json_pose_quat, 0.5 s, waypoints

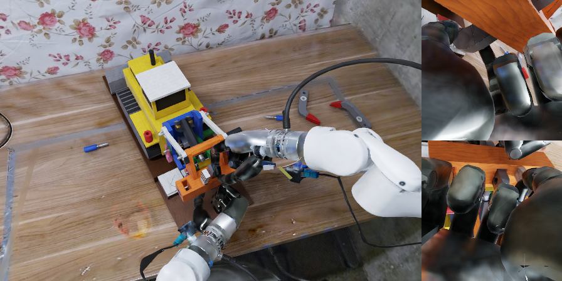R 402 -24 232, -9 80 -59, -98 2 18, 0, tips 56 -150 234, 55 -157 234, 48 -134 149, 70 -130 139, 78 -143 115. L 436 -21 124, 97 3 -24, 4 -100 5, 29, tips -26 137 239, -26 174 239, -7 147 143, 14 148 139, 24 161 123. Camera 64 92 893, 54 -16 -83, -29 -96 0
{"right": {"position": [0.402, -0.024, 0.232], "rotation": [0.264, -0.594, 0.664, 0.370], "gripper": 0.000, "thumb": [0.056, -0.150, 0.234], "index": [0.055, -0.157, 0.234], "middle": [0.048, -0.134, 0.149], "ring": [0.070, -0.130, 0.139], "little": [0.078, -0.143, 0.115]}, "left": {"position": [0.436, -0.021, 0.124], "rotation": [0.005, 0.787, 0.030, 0.617], "gripper": 0.029, "thumb": [-0.026, 0.137, 0.239], "index": [-0.026, 0.174, 0.239], "middle": [-0.007, 0.147, 0.143], "ring": [0.014, 0.148, 0.139], "little": [0.024, 0.161, 0.123]}}

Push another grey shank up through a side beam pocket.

{"right": {"position": [0.402, -0.024, 0.231], "rotation": [0.263, -0.594, 0.664, 0.370], "thumb": [0.055, -0.149, 0.234]}, "left": {"position": [0.438, -0.022, 0.127], "rotation": [0.006, 0.785, 0.031, 0.619], "gripper": 0.032, "thumb": [-0.026, 0.138, 0.239], "index": [-0.026, 0.174, 0.238], "middle": [-0.007, 0.148, 0.143]}}
